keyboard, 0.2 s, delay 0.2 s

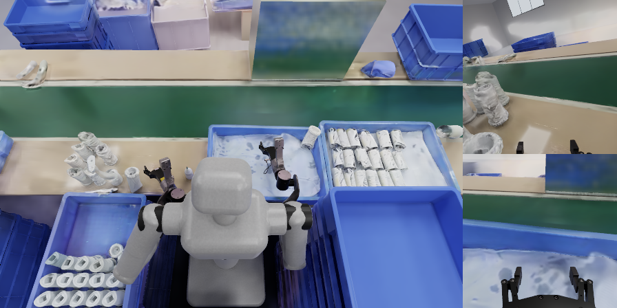R 206 1134 661, -15 31 94, 99 2 15, 71. L -371 1139 534, -59 26 77, 81 26 53, 71. Camera 1237, 1 88 47, 100 -1 0

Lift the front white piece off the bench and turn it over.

L> a14 r9 s27 k1 q7 j1
